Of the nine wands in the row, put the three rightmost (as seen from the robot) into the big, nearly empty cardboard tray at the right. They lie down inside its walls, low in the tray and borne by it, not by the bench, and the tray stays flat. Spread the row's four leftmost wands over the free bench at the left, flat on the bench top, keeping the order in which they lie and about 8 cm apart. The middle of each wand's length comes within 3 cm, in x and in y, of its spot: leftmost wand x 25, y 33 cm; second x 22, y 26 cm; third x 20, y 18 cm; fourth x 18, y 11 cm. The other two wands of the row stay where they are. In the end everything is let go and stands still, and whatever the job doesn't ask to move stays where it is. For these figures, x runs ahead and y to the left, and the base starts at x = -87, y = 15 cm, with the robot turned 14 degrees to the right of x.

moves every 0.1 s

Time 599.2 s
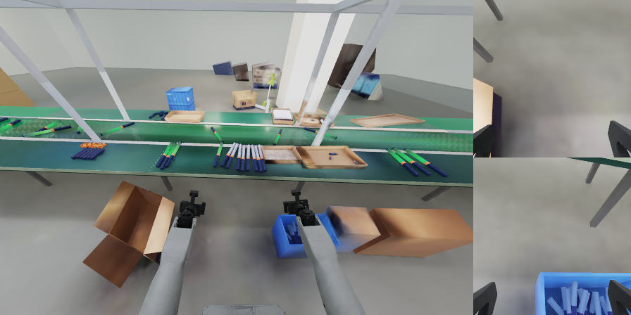C540 R587687365510561579599483500090e577655214 L436687362490562578599517499090e446655211 E504540

B500500502 E878500
E878500
L501502500 E844500
L501502500 E771500
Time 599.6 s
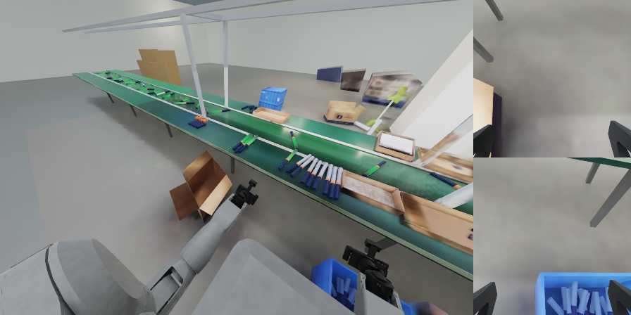C539 R649684300554561558580483443090e553652182 L524684385537562569580517442090e445652256 E536540

E700500
E628500
E556500
E510500
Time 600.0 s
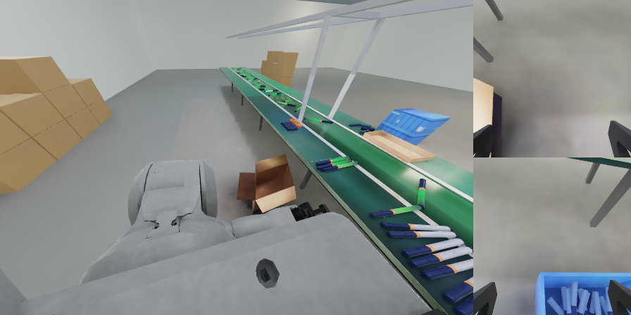C540 R655686198579561510525483405090e507655168 L614686343572562529524517404090e470655294 E575540

hold
hold
E000500
E000500
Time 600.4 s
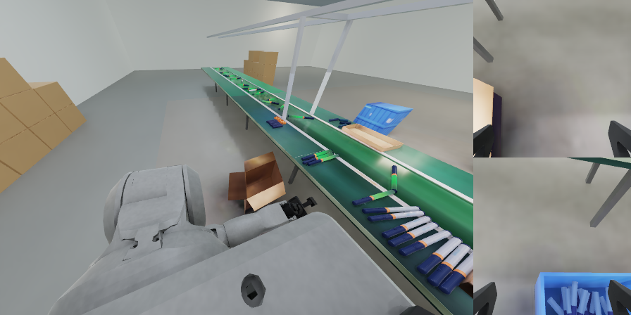C540 R662690210577561518535483408090e517659167 L607691351569562536534517407090e469659289 E562540

E000500
E000500
E000500
E000500
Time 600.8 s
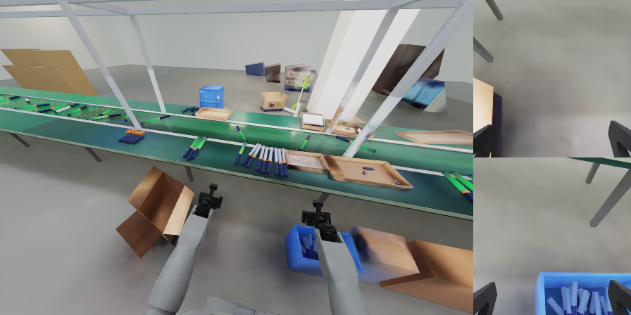C539 R612684347526561575596483479090e571653202 L464684376507562578596517478090e442652226 E504540

E037500
E108500
E180500
E252500
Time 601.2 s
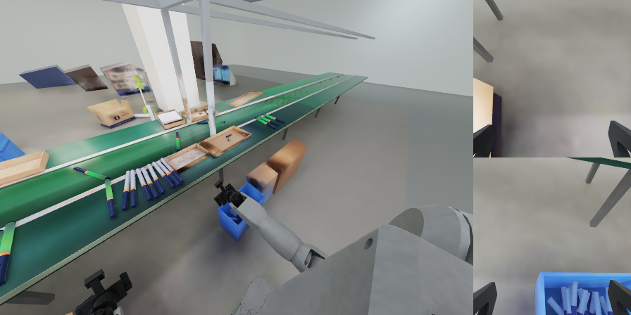C540 R473687378451561562569483570090e574655266 L369687269438562547570517570090e484655170 E450540

E323500
E395500
E465500
hold
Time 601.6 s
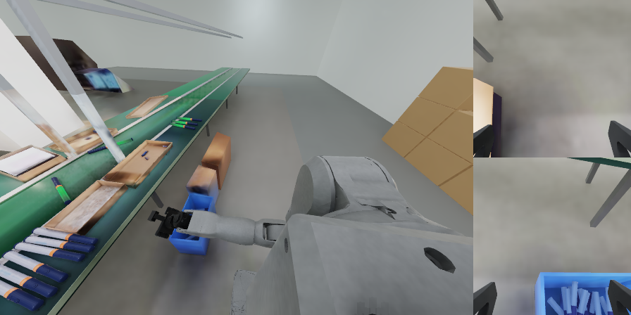C540 R397688330424561521514483598090e545657299 L378688181422562501515517597090e529657169 E419540

hold
E907586
E907586
E873544
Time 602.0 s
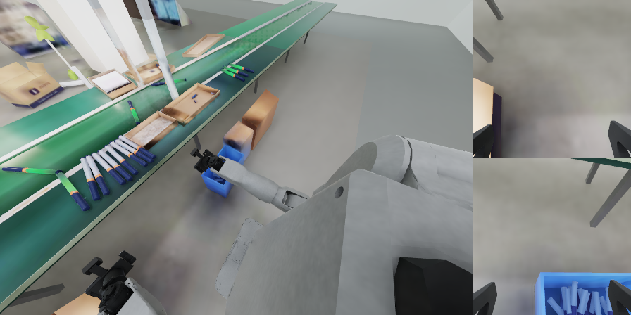C556 R443684370437561548549483585090e568653286 L369684238428562530550517585090e505653171 E447556

E800505
E728501
E657501
E586500
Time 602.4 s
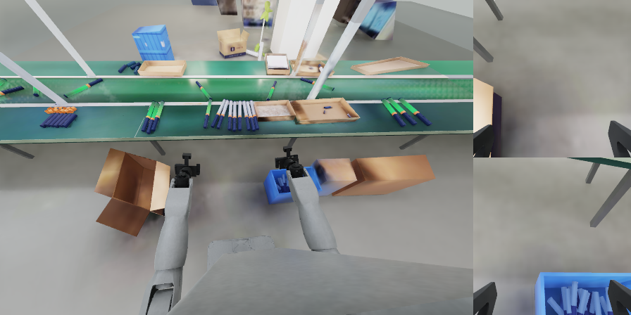C557 R580683370504561579598483508090e583652219 L430684354484562576598517507090e453652205 E496557

E524500
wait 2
R500493500e500493500 L500493500e500493500
R500487500e500486500 L500486500e500486500
R500480500e500480500 L500480500e500480500
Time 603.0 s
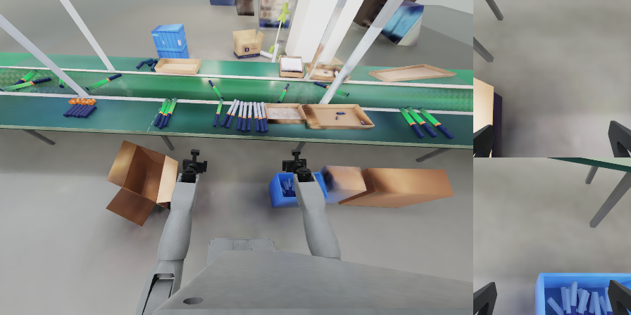C556 R589678365512561578599483498090e576647215 L438678366492563578599517497090e445646215 E500557

R500477500e500477500 L500476500e500477500
R500477500e500477500 L500475500e500477500
R500477500e500477500 L500476500e500477500
R500477500e500477500 L500476500e500477500
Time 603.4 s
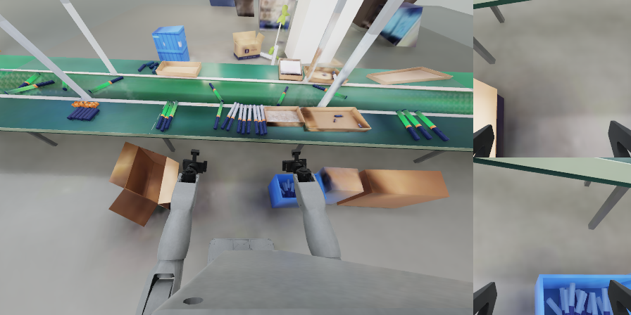C557 R591680362511561579599483499090e580649211 L440681360491563577599517498090e449649209 E500557

R500477500e500476500 L500476500e500476500
R500477500e500476500 L500476500e500476500
R500477500e500476500 L500476500e500476500
R500477500e500477500 L500476500e500477500
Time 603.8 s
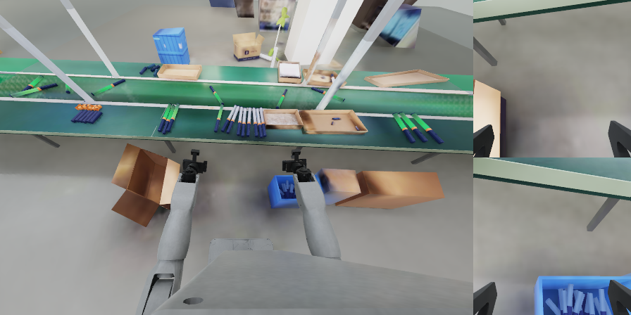C557 R590678365511561579599483499090e579646214 L439678363491563577599517498090e448646212 E500557

R500477500e500477500 L500477500e500477500
R500477500e500477500 L500477500e500477500
R500477500e500477500 L500476500e500477500
R501476500e500476500 L500476500e500476500
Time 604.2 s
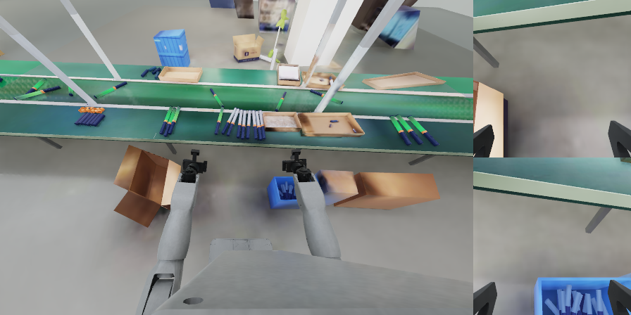C557 R590682362511561579599483499090e579651211 L439683361491563577599517498090e448651210 E500557

R500476500e500476500 L500476500e500476500
R500476500e500476500 L500476500e500476500
R500477500e500477500 L500476500e500477501
R500477500e500477500 L500476501e500477501
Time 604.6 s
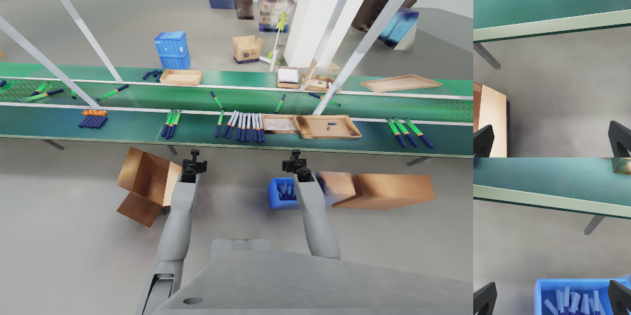C558 R586684361511561579599483499090e575653210 L435685359491563577599517498090e444653208 E500557

R500477500e500477500 L500476500e500477500
R500477500e500477500 L500476500e500477500
R500477500e500477500 L500477500e500477500
R500477500e500476500 L500476500e500476500
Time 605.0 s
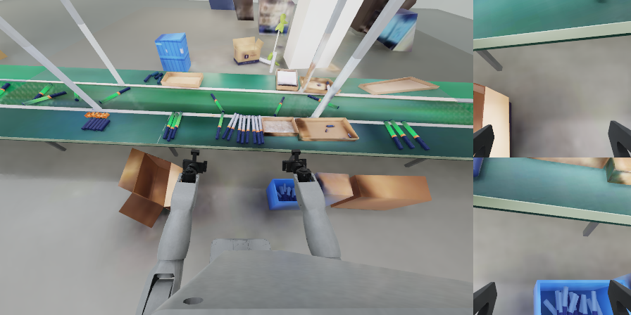C557 R588682361511561579599483499090e577650210 L437682360491563577599517498090e446650209 E500557

R500476500e500476500 L500476500e500476500
R500476500e500476500 L500476500e500476500
R500477500e500477500 L500476500e500477500
R500477500e500477500 L500476500e500477500
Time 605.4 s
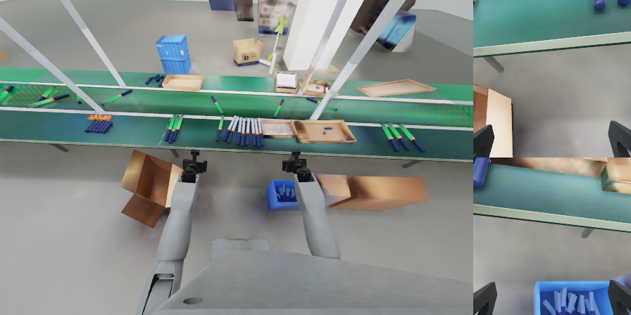C558 R589685358511561578599483499090e577653208 L438685358491563577599517497090e446653207 E500557

R500477500e500477500 L500476500e500477500
R500477500e500476500 L500476500e500476500
R500477500e500476500 L500476501e500476500
R500483500e500483500 L500483501e500483500
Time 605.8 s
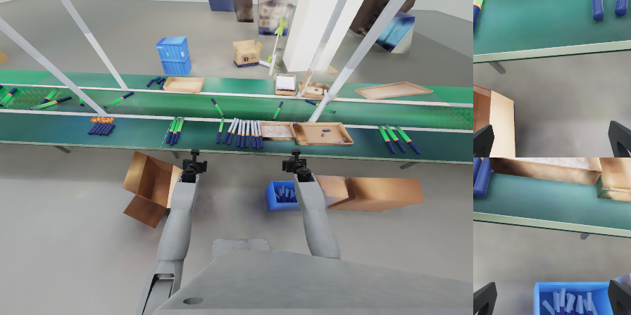C558 R592683362510561579599483500090e582653211 L441684360490563577599517499090e451653209 E500557

R499490500e500491500 L500490500e500491500
R500496500e500496500 L500496500e500496500
R500498500e500498500 Le500498500
Re500498500 Le500498500
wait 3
L500498500
R500498500
hold
R500498500 L500498500
R500498500 L500498500
R500498500 L500498500
R500498500 L500498500
L500498500
R500498500 L500498500
R500498500 L500498500
R500498500
R500498500 L500498500
hold
R500498500 L500498500
R500498500 L500497500
L500498500
R500498500
R500498500 L500498500
L500498500
R500498500 L500498500
L500498500
R500498500 L500498500
B505501500
R500498500 L500498500 B510501500
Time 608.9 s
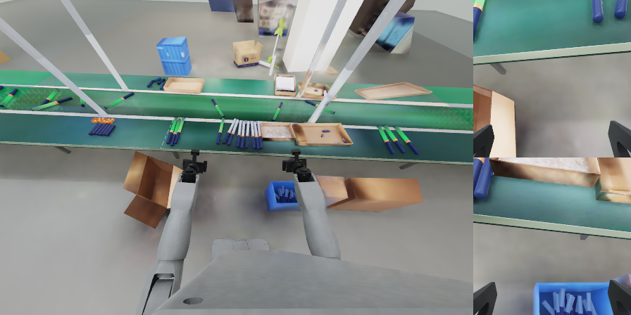C557 R593681362511561579599483499090e582650212 L443682361491563577599517498090e451650210 E500557

R500498500 L500498500 B515502500
R500498500 L500498500 B518502499
R500498500 L500498500 B520503499
R500498500 L500498500 B520503499
